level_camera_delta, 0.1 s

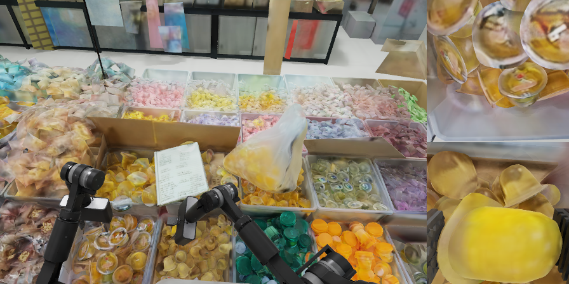R -109 946 543, -42 89 18, 5 -17 98, 53. L -382 893 522, -1 100 0, 100 1 -7, 80. Camera 1006, 2 68 73, 100 -3 0

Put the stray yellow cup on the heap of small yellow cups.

R500507500500500500493
